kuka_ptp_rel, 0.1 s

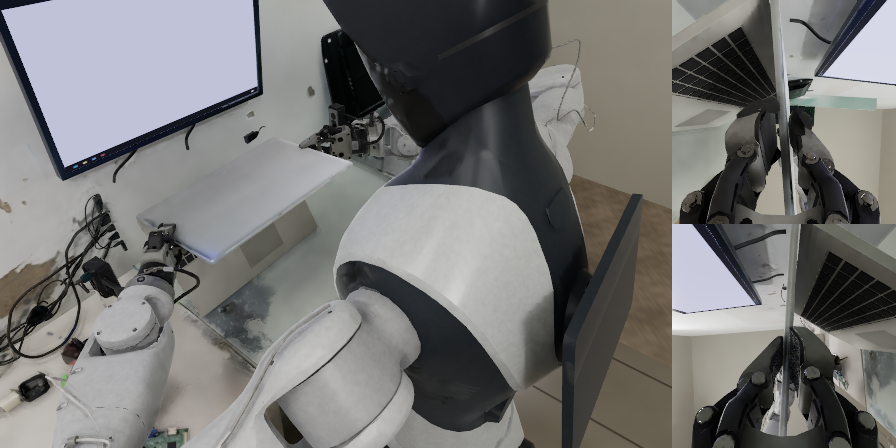R joints 46 -6 -61 -114 85 -19 16, 473 -228 231, 72 69 -6, -8 0 -100, 4. L joints 43 -20 -30 -117 -70 -8 -3, 476 135 228, 69 -72 -6, 8 -1 100, 7. Camera -137 415 786, 46 -58 -67, -78 -62 0

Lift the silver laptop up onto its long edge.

R: PTP_REL {A1 -4.77, A2 -1.47, A3 2.64, A4 1.15, A5 -2.37, A6 -5.38, A7 -1.60}
R: GRIP(0.0)
L: PTP_REL {A1 0.79, A2 -0.77, A3 0.40, A4 1.32, A5 3.68, A6 -3.63, A7 0.52}
L: GRIP(0.0)
